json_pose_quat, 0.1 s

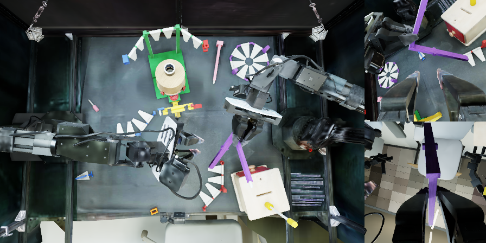R -29 -158 290, -82 31 -48, -21 -95 -25, 10. L -35 -46 314, -1 -84 -54, -86 29 -43, 25. Camera -20 6 857, 9 -2 -100, -1 -100 2
{"right": {"position": [-0.029, -0.158, 0.290], "rotation": [0.162, -0.861, 0.033, 0.481], "gripper": 0.010}, "left": {"position": [-0.035, -0.046, 0.314], "rotation": [0.240, 0.431, -0.765, 0.414], "gripper": 0.025}}

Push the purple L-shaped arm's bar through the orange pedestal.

{"right": {"position": [-0.026, -0.160, 0.290], "rotation": [0.146, -0.848, 0.070, 0.504], "gripper": 0.000}, "left": {"position": [-0.026, -0.045, 0.318], "rotation": [0.230, 0.438, -0.763, 0.416], "gripper": 0.026}}
